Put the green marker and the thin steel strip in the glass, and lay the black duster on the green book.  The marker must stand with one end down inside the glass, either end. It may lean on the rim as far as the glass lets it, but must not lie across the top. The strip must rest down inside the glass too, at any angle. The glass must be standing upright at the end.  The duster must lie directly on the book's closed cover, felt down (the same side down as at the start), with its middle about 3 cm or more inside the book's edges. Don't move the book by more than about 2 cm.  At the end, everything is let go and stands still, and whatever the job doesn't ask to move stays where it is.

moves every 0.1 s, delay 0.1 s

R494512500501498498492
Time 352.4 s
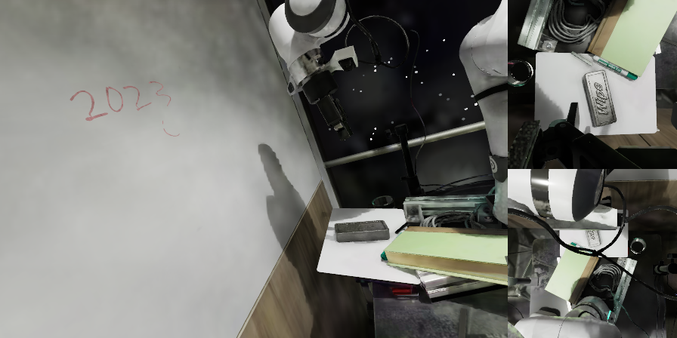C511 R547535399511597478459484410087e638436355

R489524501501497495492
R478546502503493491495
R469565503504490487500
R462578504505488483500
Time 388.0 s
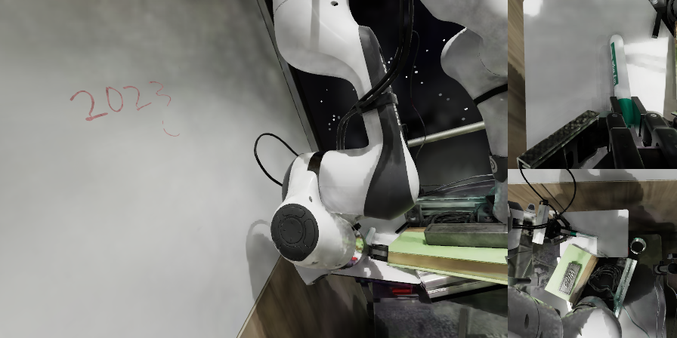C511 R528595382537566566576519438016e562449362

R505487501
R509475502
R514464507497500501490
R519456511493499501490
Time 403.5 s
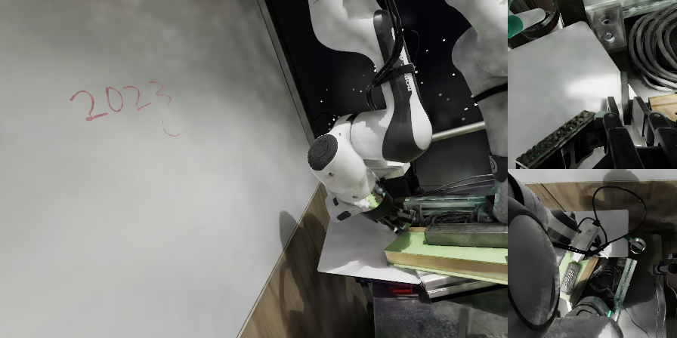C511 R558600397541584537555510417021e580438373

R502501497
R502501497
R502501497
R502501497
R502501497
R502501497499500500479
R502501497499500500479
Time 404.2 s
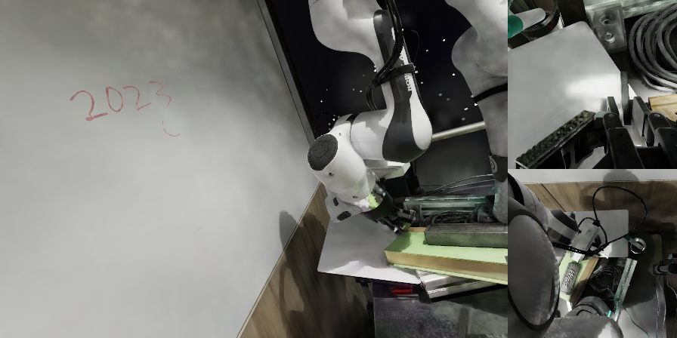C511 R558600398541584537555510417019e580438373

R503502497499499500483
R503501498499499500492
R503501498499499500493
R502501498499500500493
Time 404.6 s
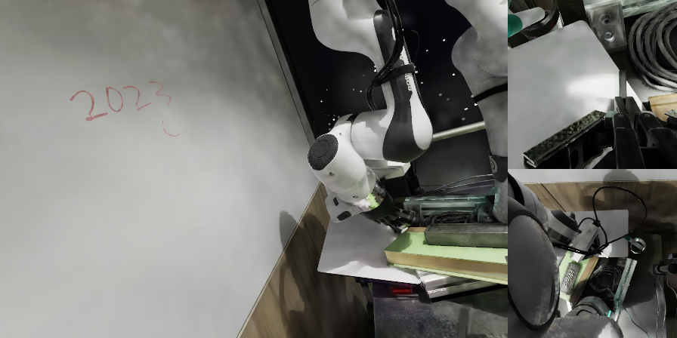C511 R558600397541584536555509417006e581438373

R502501498499500500493
R502501498
R502501498
R502501498
R502501498
R502501498
R502501498
R502501498
R502501498
R502501498
R502501498
R502501498
R502501498
R502501498
R502501498
R502501498
R502501498
R502501498
R500489501
R497477504
R495465512497499502493
R495454520495499504493
R500447537489498509493
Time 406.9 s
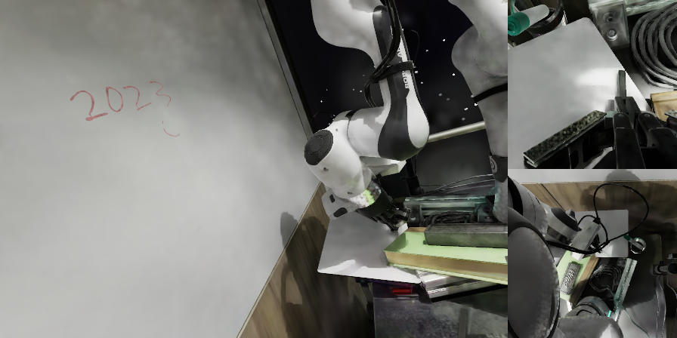C511 R556597398539585534556508417006e585437372

R506445550483497513493
R510447561477496518493
R511451564473495522493
R511456563471494525493
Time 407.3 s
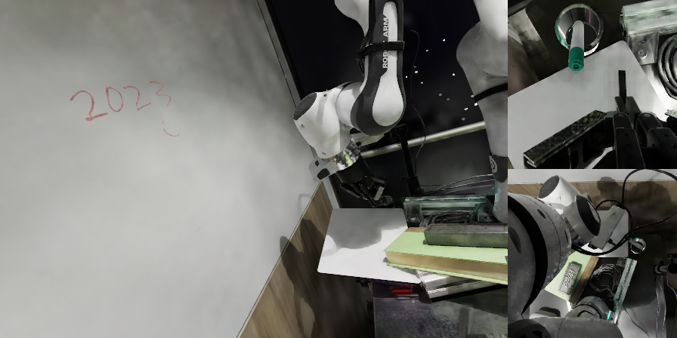C511 R555584414529594519557499418006e603432371

R508461561470493526493
R505472554470492526493
R503480550469491526493
R503494537469491524493
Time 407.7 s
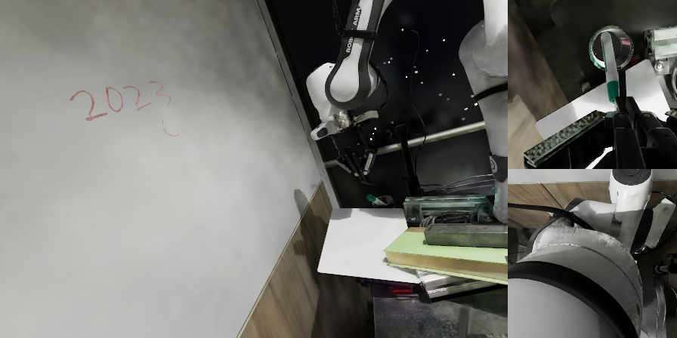C511 R559575431505600493562492422006e616432373

R502505528470490522493
R502519519472490520493
R503530513474490518493
R501532509479491513493
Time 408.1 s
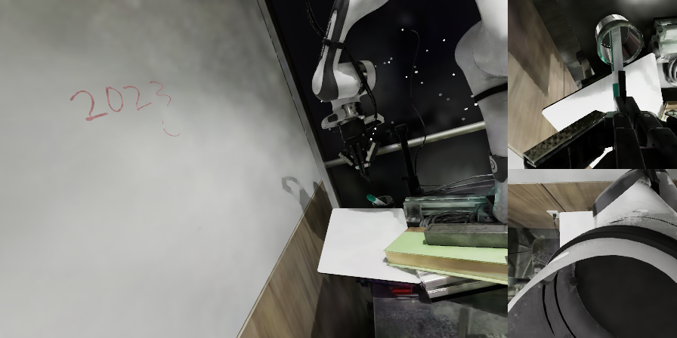C511 R562576437481592464569486429006e609433381

R500530506484492509493
R496520504489494506493
R491509502492496505493
R486500500495497504493
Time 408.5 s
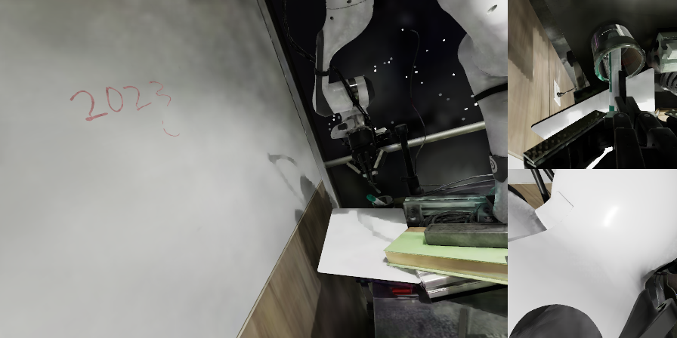C511 R566585439478584451574482435006e589439391

R484495499496498505493
R484493498496499505493
R485493497496500505493
R486493497496500505493
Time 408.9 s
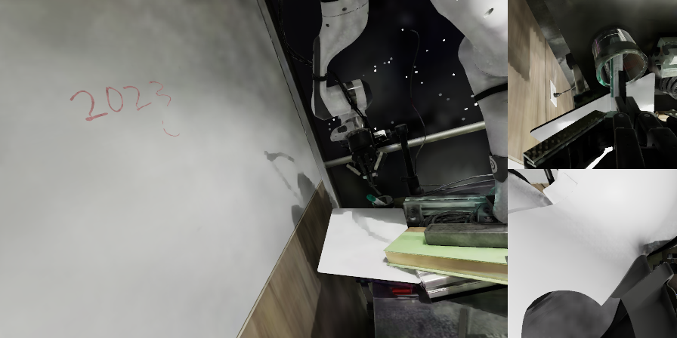C511 R566586439479584450575481437006e586441392

R486494497496500505493
R486494497496500505493
R486494497497500505493
R486494497497500505493
R486494497497500504493
R486494497497500504493
R486494497497500504493
R486494497497500504493
R486494497497500504493
R487495497497499504493
R492496499498499503493
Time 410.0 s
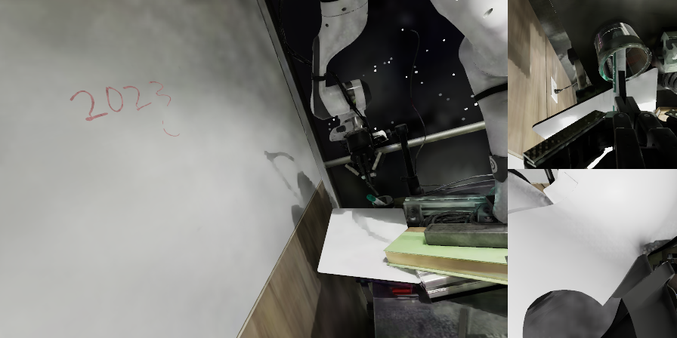C511 R564585439477583449575482437006e586441392

R496498500
hold
hold
hold
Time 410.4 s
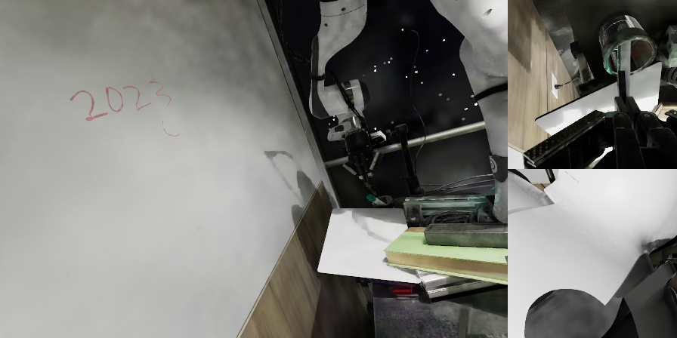C511 R562584439476582448576482437006e586441393

hold
hold
hold
hold
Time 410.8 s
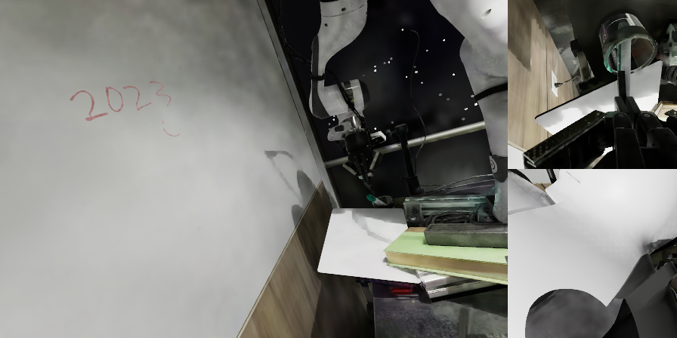C511 R562584439476582447576483438006e586441393

R503508499
R504515498
R505520499
R505524500
R504524503
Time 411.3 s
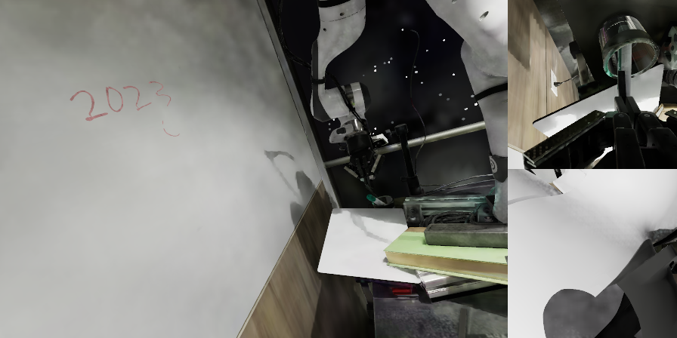C511 R563587438475581447576483438006e584443395

R502524505
R501520507e493510513
R501518507e497508512
R502512507
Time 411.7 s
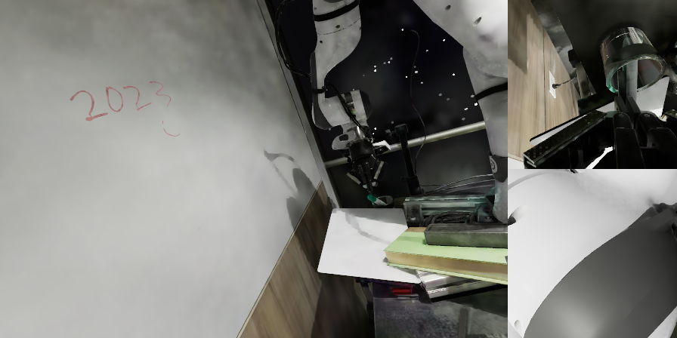C511 R563593437475580445576482438006e580446398

R503507506
R502503506503501499493
R502502505503501499493
R501502504503500499493
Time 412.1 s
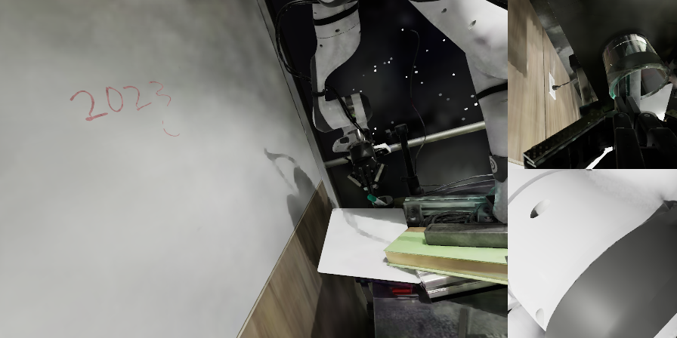C511 R563595438475580445576481438006e580447400

R501502504503500499493
R501502504503500499493
R502502504503500499493
R502502504503501499493
R502502502
R502502502
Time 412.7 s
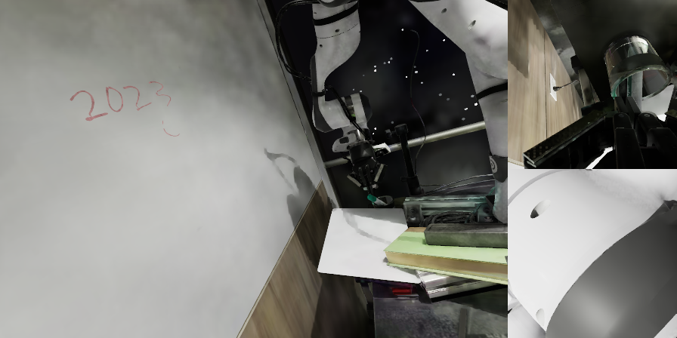C511 R563595439475580446576482438006e580447400

R502501501
R502501501
R501501501
R501501501
R501501501
R501501501
R501501501
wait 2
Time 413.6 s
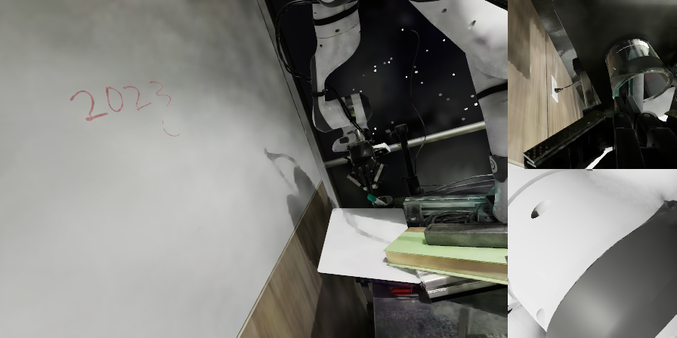C511 R563595439475581447576482438006e580447400

R501500497
R501500497
R500499497
R500498498
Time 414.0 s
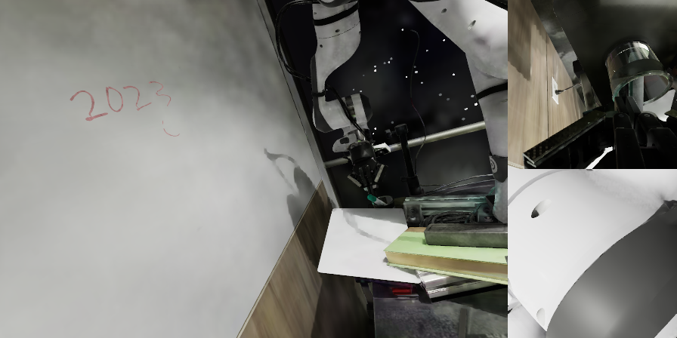C511 R563596439476581447576482437006e580447400

R499498498
R499498498
R499498498500500500514
R500498498500500500512
R500498498500500500511
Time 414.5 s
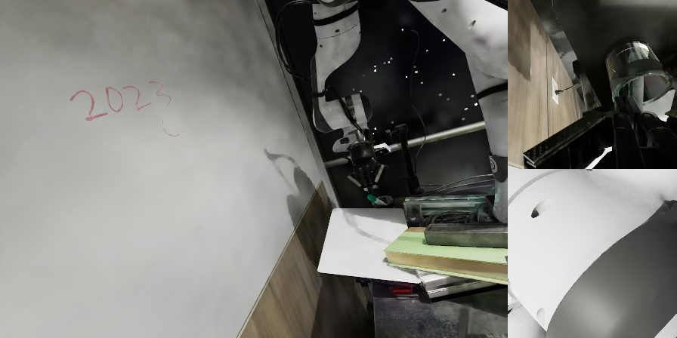C511 R563596439476581447576482437011e580447400

R500498498
R500498498
R500498498
R500498498
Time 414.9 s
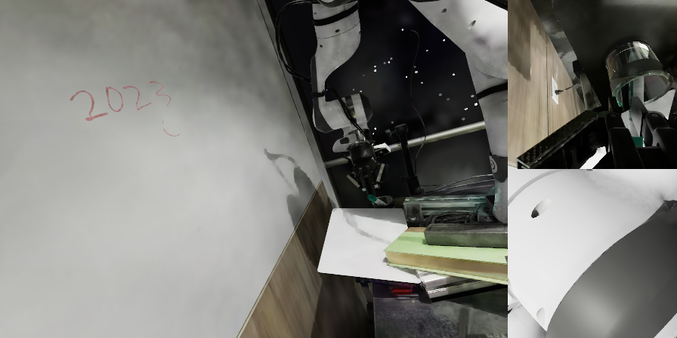C511 R563596439475581447576482437018e580447400

R500498498
R499498499
R499498499
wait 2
R501486503
R503474507
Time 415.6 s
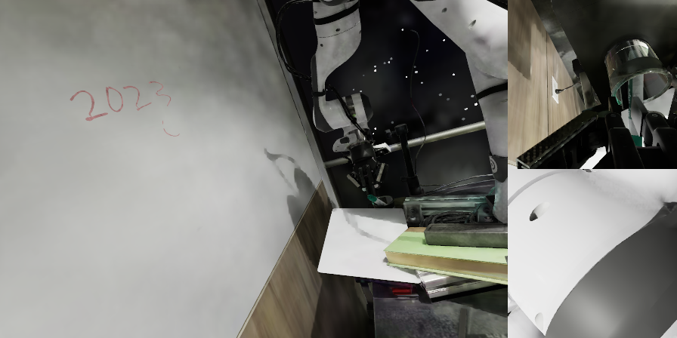C511 R563595439475581447576483437018e581446400

R503457514
R503443519
R501444518498501499532
R499450516497501499532
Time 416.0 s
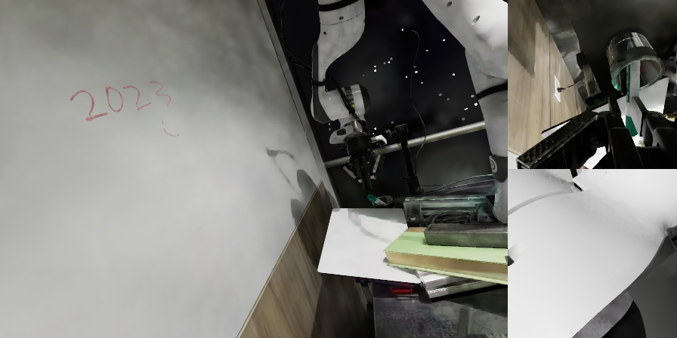C511 R563586443475582449576484437019e586443397

R501467510497500499529
R503482504497500498519
R505493501497499497510
R506497499496499496500
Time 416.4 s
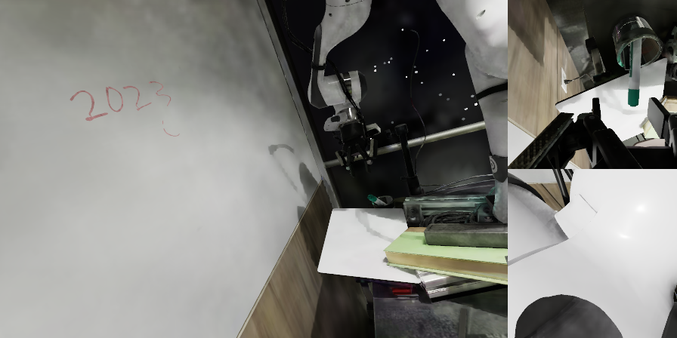C511 R562577446472582450576487436049e592439393

R506497499496499496500
R505497500496499496500
R505497500497499496500
R505497500497499496500e498502504
R506497501497499496500
R505497501497500496500
R505497502497500497500
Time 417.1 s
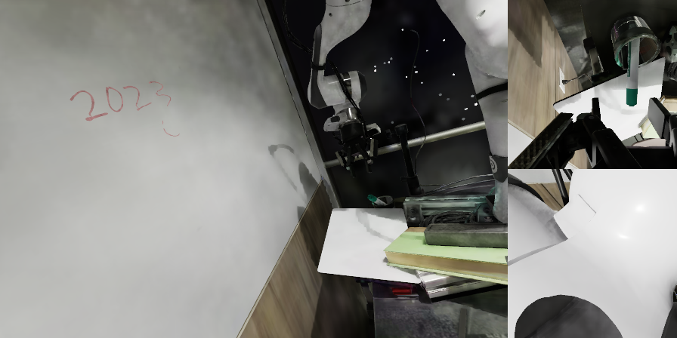C511 R562577446473582449576486437050e592439393

R505497502497500497500
R505497502497500497500
R505497502497500497500
R504497502497500497500
R504497502497500497500
R504497502497500497500
R504497502497500497500
R504497502497500497500
R504497502497499498500
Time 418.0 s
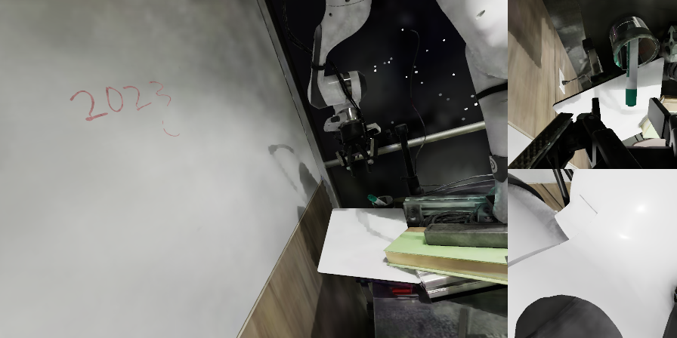C511 R562577446474582449576485437050e592439393

R503498502
R502500502
R501501501
R501502501
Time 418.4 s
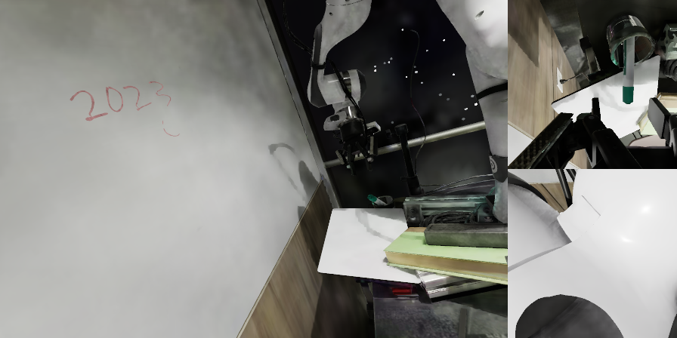C511 R563575446474581448576484437050e592439394

R501502501
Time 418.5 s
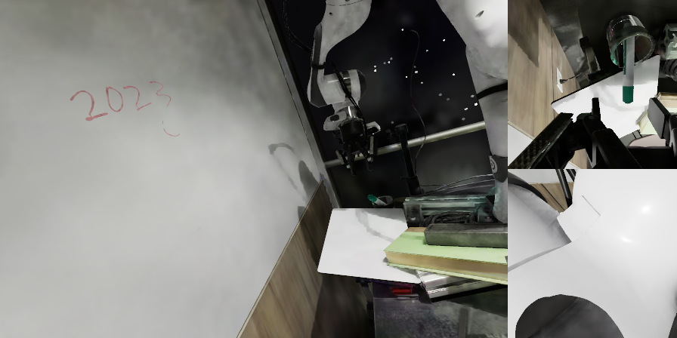C511 R563575446474581448576484437050e592439394

done
